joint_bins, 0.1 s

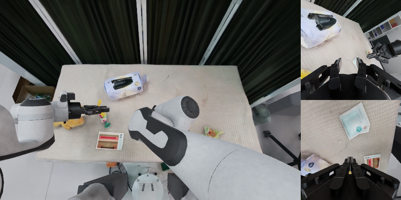R joints 18 -7 19 -157 62 162 42, 354 9 135, 12 40 -91, -95 30 1, 1. L joints -4 5 28 -150 -71 109 51, 405 217 150, 23 -85 -47, -42 -52 74, 40. Camera 170 -2 831, 39 -1 -92, 1 -100 1

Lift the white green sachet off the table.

124 129 124 126 132 121 139 0 121 121 120 118 118 139 114 121
